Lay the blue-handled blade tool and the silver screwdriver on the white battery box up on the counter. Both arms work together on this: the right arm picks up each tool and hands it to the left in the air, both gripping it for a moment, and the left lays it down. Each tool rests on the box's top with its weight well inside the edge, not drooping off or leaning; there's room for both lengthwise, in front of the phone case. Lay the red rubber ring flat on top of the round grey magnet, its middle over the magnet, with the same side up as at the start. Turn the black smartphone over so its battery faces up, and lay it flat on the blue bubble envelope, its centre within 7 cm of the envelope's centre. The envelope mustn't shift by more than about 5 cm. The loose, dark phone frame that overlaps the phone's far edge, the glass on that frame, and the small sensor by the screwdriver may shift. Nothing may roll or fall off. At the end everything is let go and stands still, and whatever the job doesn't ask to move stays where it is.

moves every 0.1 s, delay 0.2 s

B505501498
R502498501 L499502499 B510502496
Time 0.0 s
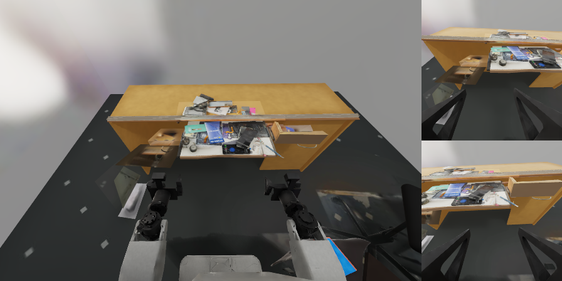C551 R571654317499538592600503500089e566641159 L452650318503534594600498498089e456641159 E500551

R502498501 L499502499 B515503495
R502498500 B518504495
B520505495
B520505495
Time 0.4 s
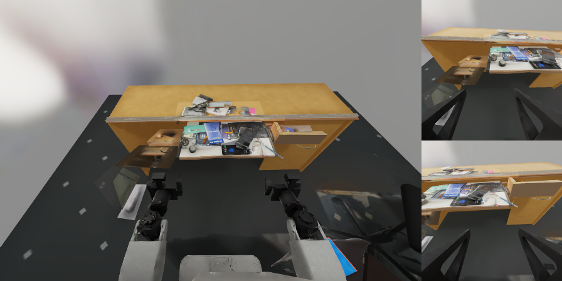C551 R574656323499538592600503500089e570643164 L455652324502534594600498498089e460643164 E500551

B520505494
B520505494
B520505494
B520505495
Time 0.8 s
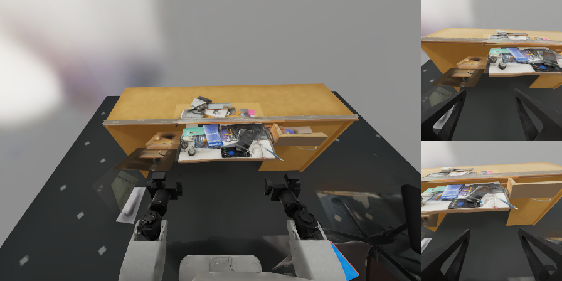C551 R576655323499538592600503500089e572643164 L457652324503534594600498498089e462643165 E500551

B520505495
B520505495
B520505494
B520505494
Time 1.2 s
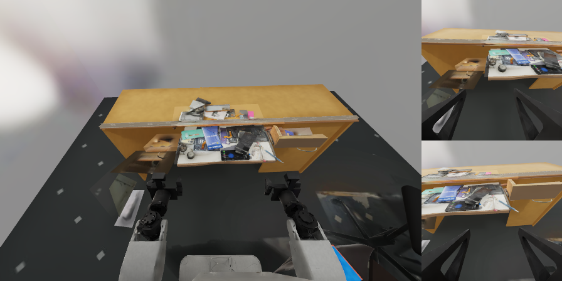C551 R572655323499538592600503500089e567642165 L453652324503534594600498498089e457642165 E500551

B520505494
B520505495
B520505495
B520505495
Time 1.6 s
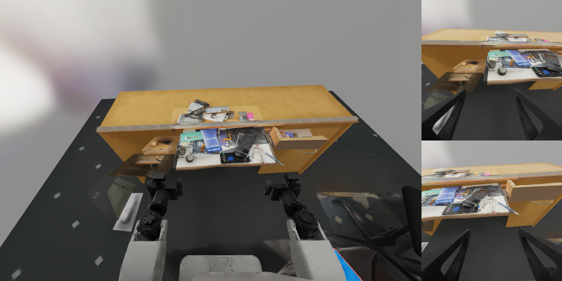C551 R571655327498538592600503501089e567642168 L452651327502534594600498499089e457642168 E500551

B520505494
B520505494
B520505494
B520505494
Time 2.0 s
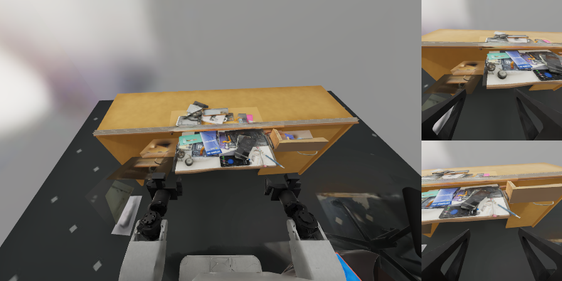C551 R574656320499538592600503500089e569643162 L455652322503534594600498498089e459643162 E500551

B520505495
B520505495
B520505495
B520505495
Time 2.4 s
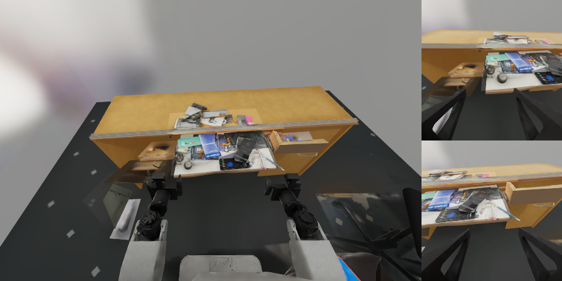C551 R570652324499538592600503500089e565639165 L451648325503534594600498498089e455639166 E500551

B519505494
B519505494
B519505494
B520505495
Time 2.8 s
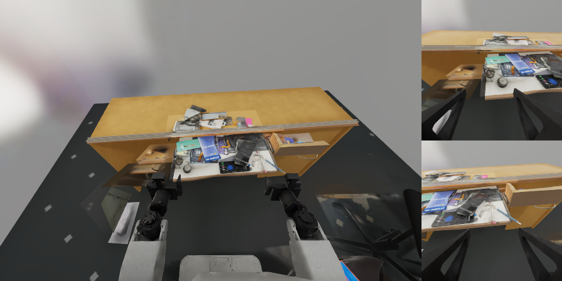C550 R571657327499538592600503500089e565644168 L452653328503534594600498498089e455644169 E500551

B520505495
B520505495
B520505495
B520505494
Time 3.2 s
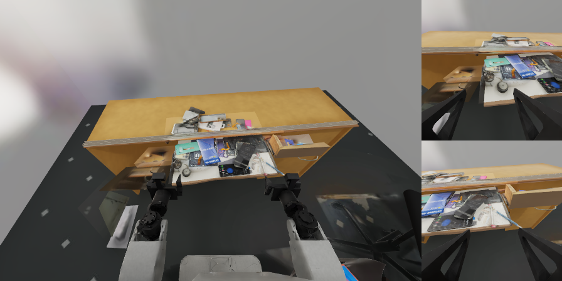C550 R575654322498538592600503501089e572641163 L456650322502534594600498499089e462641163 E500551

B520505494
B520505494
B520505494
B520505495
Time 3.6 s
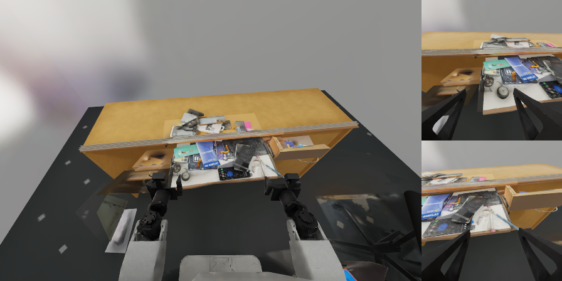C551 R574655323499538592600503500089e569642164 L455652324503534594600498498089e459642165 E500551

B520505495
B520505495
B520505494
B520505494
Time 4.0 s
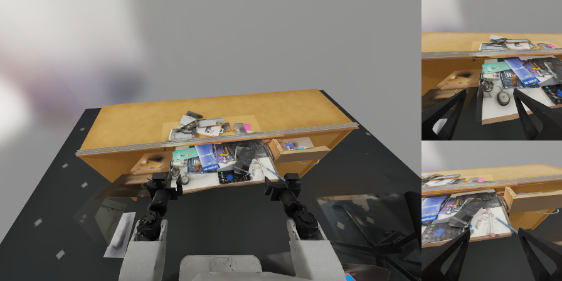C551 R574656324499538592600503500089e569643165 L455652325503534594600498498089e459643166 E500551

B520505495
B519505495
B519505495
B519505494
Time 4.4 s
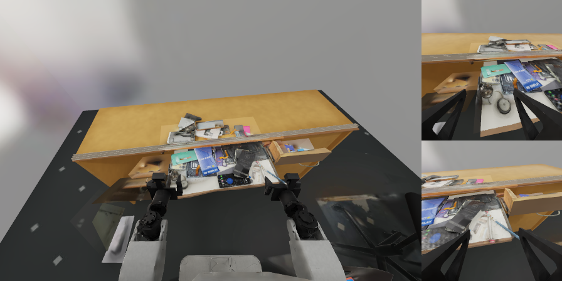C551 R573655323500538592600503499089e567642164 L454651325504534594600498497089e457642165 E500551

B520505494
B520506494
B520506495
B520506495
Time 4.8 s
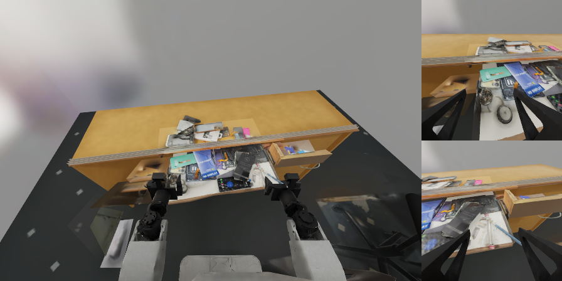C550 R574653324499538592600503500089e569640165 L455649325503534594600498498089e459640166 E500551

B520505494
B520505494
B520505494
B520505495
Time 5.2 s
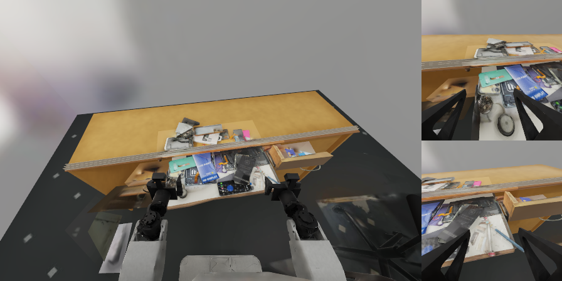C551 R575657325499538592600503500089e571644167 L456653326503534594600498498089e461644167 E500551

B520505495
B520505495
B520505495
B519505494
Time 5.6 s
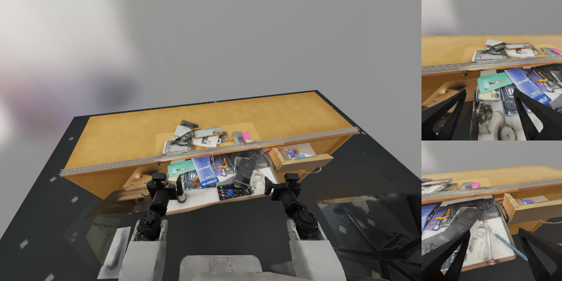C550 R574656325499538592600503500089e570643166 L455653326502534594600498498089e460644166 E500551

B519505494
B514504496
B510503498
B506503499
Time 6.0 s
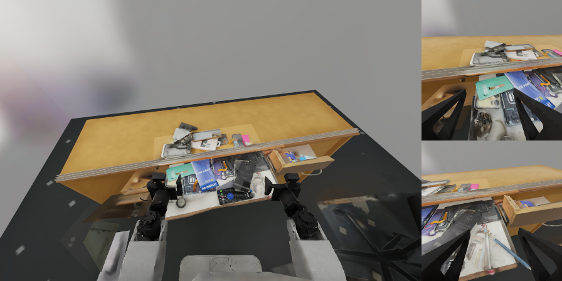C550 R569653325499538592600503500089e565641166 L450650326503534594600498498089e455641166 E500551

hold
hold
hold
hold
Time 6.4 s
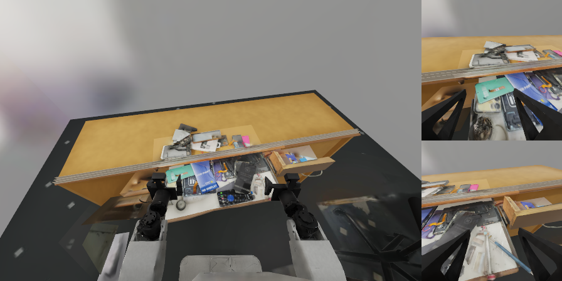C550 R578652324498538592600503501089e575640165 L460649323502534594600498499089e465640164 E500551

hold
R505502497498492499460 L514495503495506502460
R511504493497485498460 L528490506489512503460
R520505491496482496462 L536483510488516504460
R522506490496482495483 L531477514490515505474
R515506490495481496500 L531481513489515506490
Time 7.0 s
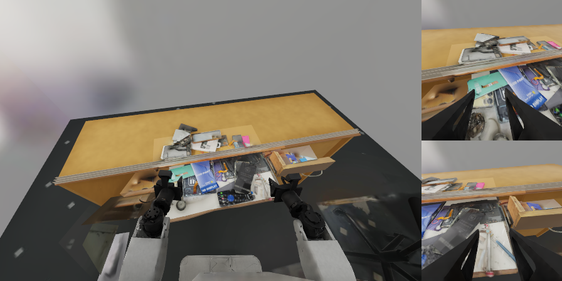C550 R580653322486540591599503514048e585639165 L467649323511545589599498489048e461641168 E500551

R515506489495481496500 L533482512489516505500
R517506489495481496500 L532481513491517505500
R520504490495482496500e558480507 L530481512492517506500e335453602
R519501491496481496500e556483510 L533487510490521508500e327440620
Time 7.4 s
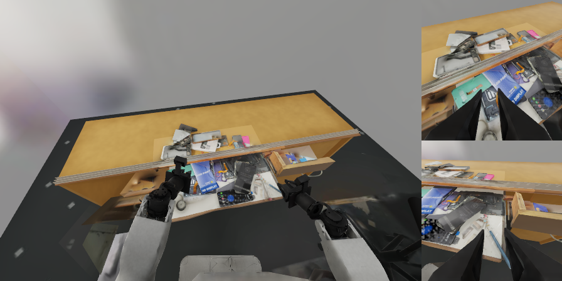C550 R585656318464546581592501540037e608634166 L481643328525558577595500469029e448645184 E500551

R517504491497481496500 L541490509486527510500e329424641
R517509490496481496500 L545488510485531512500e339409657
R517510489495482496500 L544488511484535514500e350395668
R516513492496483496500 L543492510483538516500e364385671
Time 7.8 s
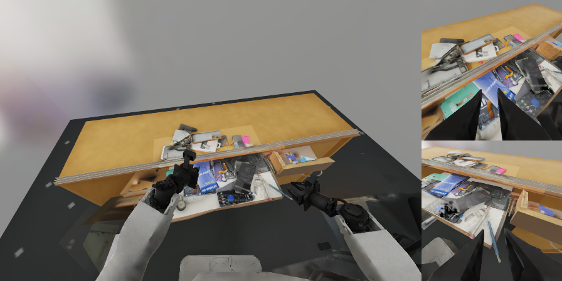C550 R592656315447551567578500562037e628626170 L491639330535558573591498458029e429642197 E500551

R517517494497485496500 L541497510483541518500e379377673
R511521497498492498500 L539500511483544520500e393371672
R504520500 L538501512484546521500e406367671
R499520501 L537503514485549521500e418362671
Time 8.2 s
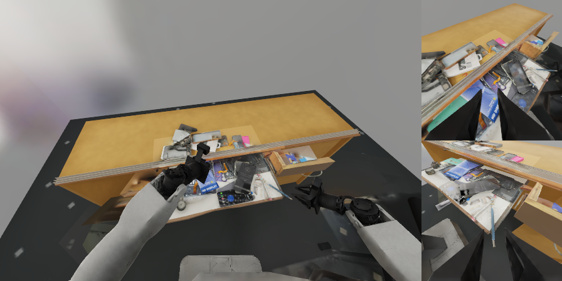C550 R598661311436557552563500578037e641619175 L504634332548560565581498442029e415636216 E500551

R498520500 L537504515486553522500e429357671
R500512501 L537504517487555522500e441354670
R501505501 L537504520488558522500e453351670
R500501502 L537504522489561523500e465348670
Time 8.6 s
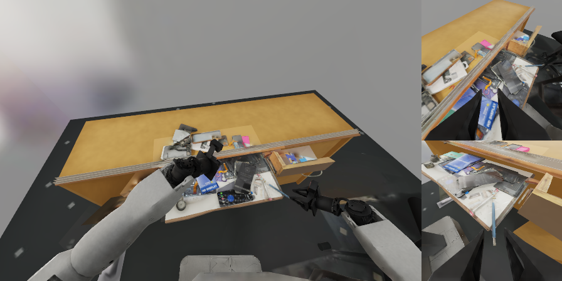C550 R598668310435557550562501578037e641619176 L515632333557562554569500428029e408629232 E500551

L536504524490563523500e476347667
L528505525491558523500e479351656
L525508526492558523500e487353650
L520510527493557523500e494356643
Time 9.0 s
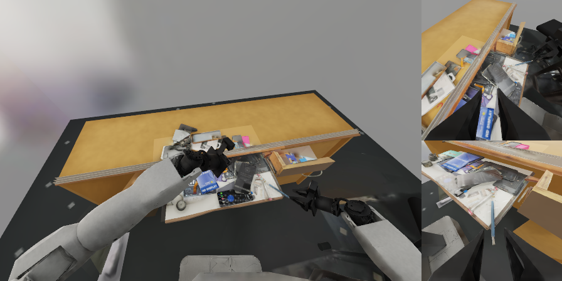C550 R598669311436558550562501578037e641619176 L525631332565564542554500416029e405622247 E500551

R500502500 L516511529494555522500e499361635
L509512529495551522500e502367624
R500502500 L501515529496546521500e502376611
L494516529497541520500e502385598
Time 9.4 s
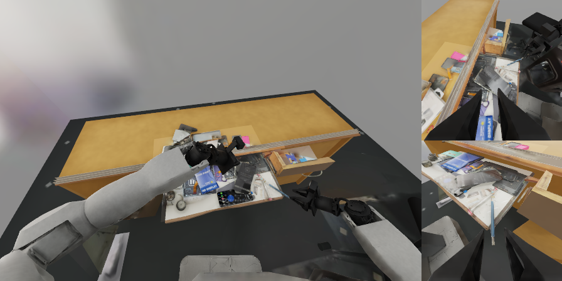C550 R598669311436557551562501578037e641619176 L534632332570566528538499407029e405614261 E500551

L489518528497536519500e502395586
R500502500 L485517528498531518500e501405575
L481517527498526516500e501416563
L480517526499521514500e501427552
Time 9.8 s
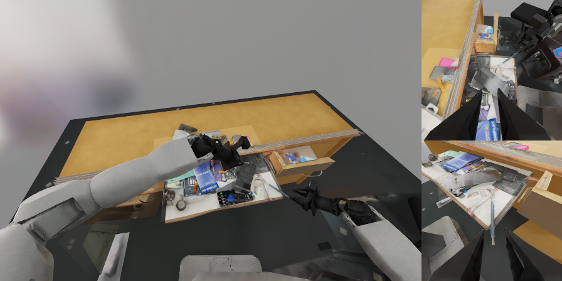C550 R598669311436557551562501578037e641620176 L538634333571569516523499403029e405605271 E500551

L480514524500517512500e501438542
L481510522500513510500e501451532
L485505518501509508500e501463523
L489500515502505505500e501476515
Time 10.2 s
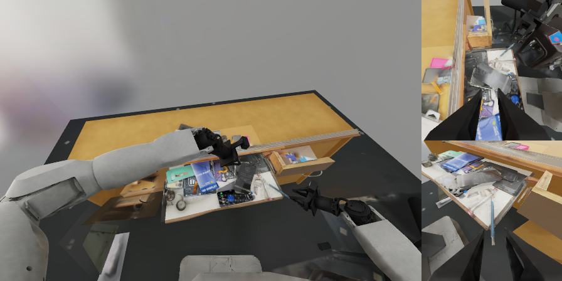C550 R598669311436557551562501578037e641620176 L536638336566575504507498400029e404591282 E500551

L496496511
L501497505
L501503498
L500504498
